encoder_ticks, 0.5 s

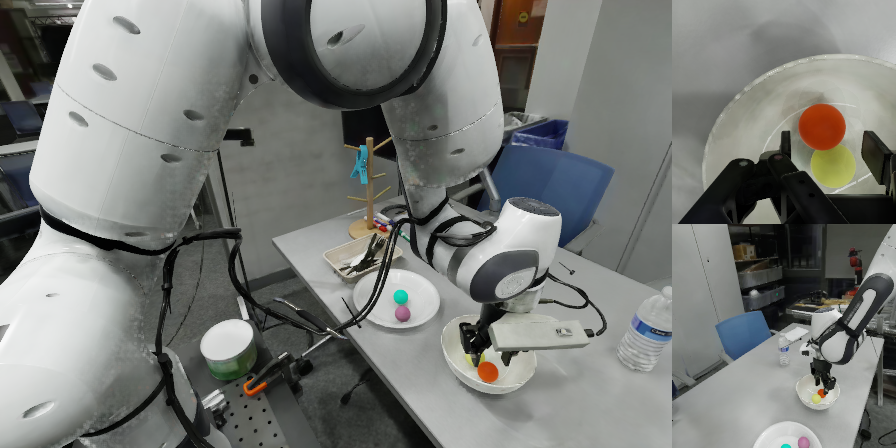R joints -17 35 5 -122 -6 156 -65, 554 -104 64, -1 1 -100, -85 53 1, 56. Camera 92 -327 641, 44 75 -50, 85 -53 -6
1857,2444,2110,665,1982,3823,1310,56

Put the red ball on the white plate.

1863,2479,2100,676,1971,3852,1317,56
